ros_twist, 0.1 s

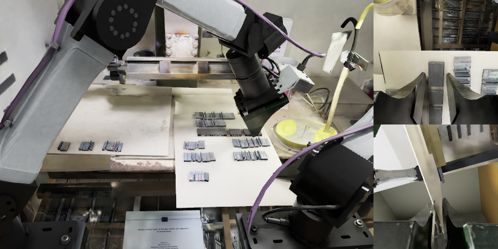R 124 -235 5, 33 94 -12, -27 -3 -96, 10. L 264 -219 25, -1 -49 -87, -100 3 0, 31. Camera -246 2 416, 80 -10 -60, -9 -100 4

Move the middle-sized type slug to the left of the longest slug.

right_twist: {linear: {x: 0.000, y: 0.000, z: 0.000}, angular: {x: 0.00, y: 0.00, z: 0.00}}
right_gripper: {position: 0.000}
left_twist: {linear: {x: 0.000, y: 0.000, z: 0.000}, angular: {x: 0.00, y: 0.00, z: 0.00}}
left_gripper: {position: 0.010}
